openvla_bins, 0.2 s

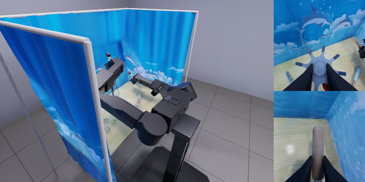R -42 -113 1530, -26 17 95, 69 -66 31, 21. L -222 -176 1082, -43 15 89, 83 -31 46, 25. Base. Camera 871, 0 -83 -56

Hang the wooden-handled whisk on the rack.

120 122 113 139 109 131 0 129 128 128 126 144 139 51 128 128 128
